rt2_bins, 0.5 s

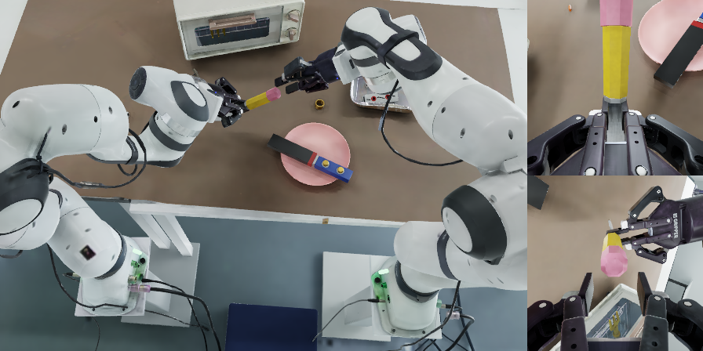R 407 -28 200, -5 79 -62, -12 61 78, 46. L 389 77 115, 33 -60 -73, -94 -25 -22, 17. Camera -223 -1 1111, 38 1 -92, 7 -100 2

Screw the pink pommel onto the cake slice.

0 132 82 137 128 127 128 121 120 96 123 155 133 111 255
